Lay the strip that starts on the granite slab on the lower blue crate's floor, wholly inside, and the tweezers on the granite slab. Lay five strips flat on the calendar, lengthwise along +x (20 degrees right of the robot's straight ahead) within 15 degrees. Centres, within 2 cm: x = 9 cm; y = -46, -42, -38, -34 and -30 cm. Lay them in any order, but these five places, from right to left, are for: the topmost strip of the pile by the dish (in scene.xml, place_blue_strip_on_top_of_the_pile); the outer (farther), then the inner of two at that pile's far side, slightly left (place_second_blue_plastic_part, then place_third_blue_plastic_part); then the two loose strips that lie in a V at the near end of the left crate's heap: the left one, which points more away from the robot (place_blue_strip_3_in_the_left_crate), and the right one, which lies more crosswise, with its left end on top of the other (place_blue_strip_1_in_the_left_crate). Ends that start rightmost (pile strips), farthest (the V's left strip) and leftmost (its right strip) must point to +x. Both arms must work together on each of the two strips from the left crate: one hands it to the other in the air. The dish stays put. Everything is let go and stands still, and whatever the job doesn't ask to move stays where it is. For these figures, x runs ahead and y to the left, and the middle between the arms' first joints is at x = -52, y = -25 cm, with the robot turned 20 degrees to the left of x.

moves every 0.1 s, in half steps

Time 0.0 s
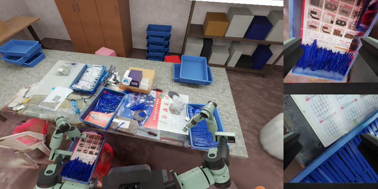C549 R583769394494595529567482572077e628752363 L361783369502600501600498510077e335760332

R493500504499498499492 L510496505500504500481
R491500508497500497492 L523486514501508499481
R474500516496496498487e500474521 L544474522501516499469e495462534
R459500523493494498493e495466531 L562466530501522499485e498448545
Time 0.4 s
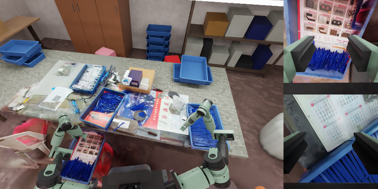C549 R577769396493596526564484575063e626750366 L367781371501600500600499501042e336756337

R450500531490492495487 L576458537503528500474
R442502534490490495491 L588454542503534500485
R437506535489488497485 L594458545501534499492e538438563
R437510535489490497491e456476534 L595462543501534499500e532434557
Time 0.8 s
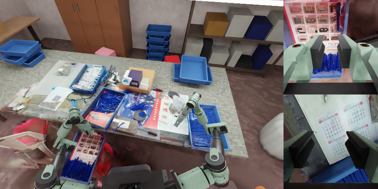C549 R563771403493598517557490582044e616746374 L385773379500600499597500478020e344745349

R437514535489490497485e454478530 L595472543503534497500
R439516533489490497492 L597484542501534499500
R439518533490490495486 L601494544501536499500
R437518535490490495492 L602498545501536499500e563464535
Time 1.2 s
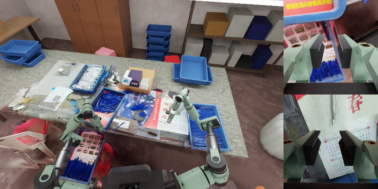C549 R548774410494600508548496588025e604742380 L405771388500600499588500453020e357737358

R446514532492492497494 L601500544501536499500e565464530
R455512527492492497500 L598500544503536500500
R471510518495496497500e452500506 L589500539503530500500
R484506512497500497500e462506499 L582498534501526499500
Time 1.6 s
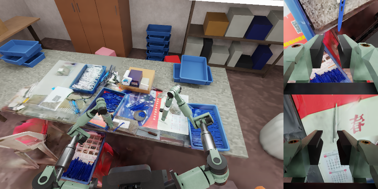C549 R538777415495600503543500590021e594740382 L424773396499600499574500432020e370731364

R497504505 L558496526501518499500
R505500503 L537496515501512499500
R508500503 L518496508501506499500
R508500503 L510494505
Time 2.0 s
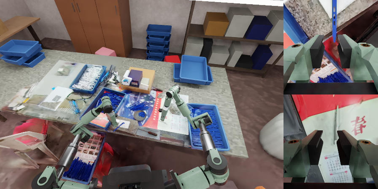C549 R537777416495600502543501590021e592741382 L430773399498600499569500427020e376728365

R506500500 L507494505
L505494503
L505496503
L505496503
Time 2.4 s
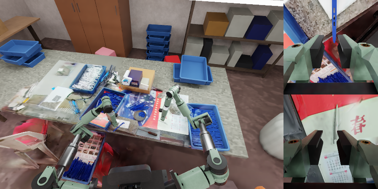C549 R538777416495600502543500590021e592741382 L430773399499600499569500427020e376728365

L504496502
hold
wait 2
R503510503 L508506506
R504520504 L515514511
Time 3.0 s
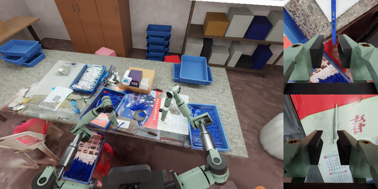C549 R538778416496600502543500590021e592742382 L432773400499600500569500427020e377728365

R507538507 L531526520
R511552509499500499500 L544536528
R508550506e495536480 L537540523
R505544503e490536480 L525540516
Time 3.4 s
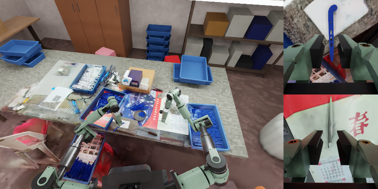C549 R540788418496600502543500590021e594747379 L439781405499600500568500427020e383728365

R503532500 L512528508
R500518500 L504518502
R500508500 L500508500
hold
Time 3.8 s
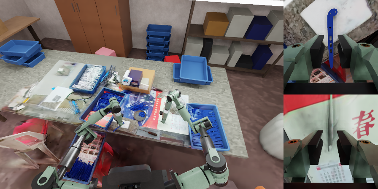C549 R541791418496600502544500590021e594749377 L440784406499600500568500427020e384730365

hold
hold
R497502500 L500502500499500499500
R496502501 L499502499
R497502503500502500500 L499504499
